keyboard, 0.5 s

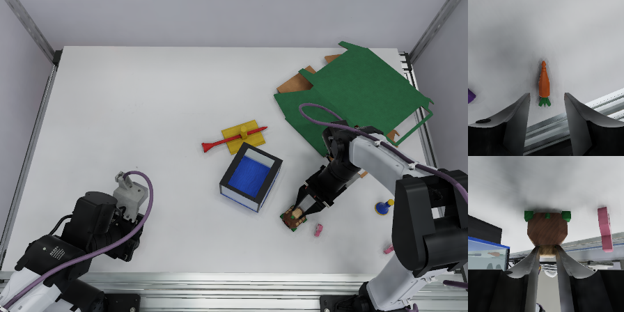R 170 811 227, -33 91 -26, 64 1 -77, 20. L -246 798 149, 22 88 42, 90 -2 -43, 36. Camera 860, 0 91 42, 100 0 0

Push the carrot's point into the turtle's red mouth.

R> x20 L> x1
